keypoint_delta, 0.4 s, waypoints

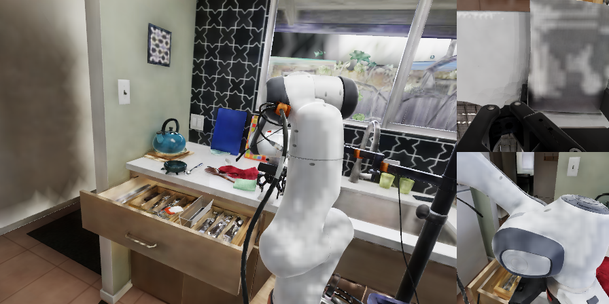R 251 486 984, 0 100 1, -93 0 38, 72. Camera 490, 3 28 96, 99 -11 0

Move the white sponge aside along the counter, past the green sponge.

R502498515466499514538501485
